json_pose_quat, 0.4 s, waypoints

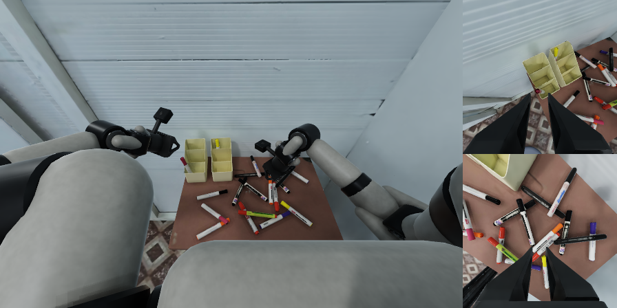R 465 -85 119, 20 19 -96, 63 -78 -2, 23. L 520 265 226, 64 -31 -71, -43 -90 0, 29. Base. Camera 63 58 651, 70 0 -72, 0 -100 0
{"right": {"position": [0.465, -0.085, 0.119], "rotation": [0.056, -0.935, -0.327, -0.128], "gripper": 0.023}, "left": {"position": [0.520, 0.265, 0.226], "rotation": [0.086, 0.901, -0.205, 0.373], "gripper": 0.029}, "base": [0.000, 0.000, 0.000]}

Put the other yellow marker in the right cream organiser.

{"right": {"position": [0.420, -0.147, 0.070], "rotation": [0.035, -0.925, -0.372, 0.071]}, "left": {"gripper": 0.030}}
